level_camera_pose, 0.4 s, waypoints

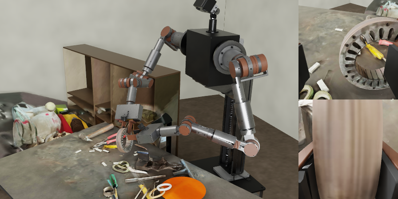R -125 775 1632, -13 76 -63, -89 19 42, 30. L -81 743 1518, -86 29 41, 43 0 90, 55. Camera 898, 0 34 94, 100 0 0
R469694658487576437411519542030 L480686629414529541543500590055

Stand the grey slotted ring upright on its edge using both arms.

R471696657473578443409500542001 L480685629414529541543500590054
